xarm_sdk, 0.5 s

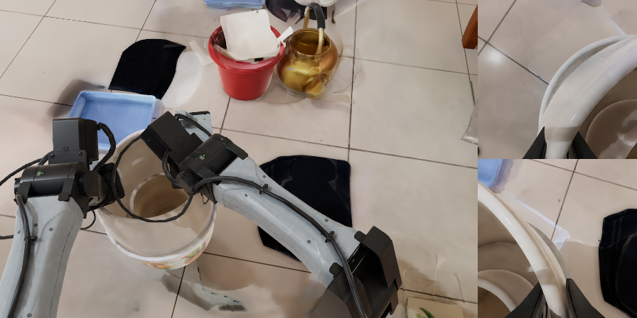R 387 85 331, 58 5 -81, 10 -99 1, 15. L 334 280 326, 42 19 -89, 37 -93 -3, 14. Camera 6 20 968, 52 -2 -85, -3 -100 0
right.set_servo_cartesian([387.0, 84.7, 331.0, 179.2, -35.6, 6.5])
right.set_gripper_position(126)
left.set_servo_cartesian([334.4, 280.2, 326.5, -178.4, -27.1, 21.1])
left.set_gripper_position(121)

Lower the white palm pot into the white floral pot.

right.set_servo_cartesian([379.6, 82.3, 320.7, 181.7, -34.6, 4.8])
right.set_gripper_position(0)
left.set_servo_cartesian([330.3, 278.2, 320.0, -179.4, -28.4, 20.9])
left.set_gripper_position(0)
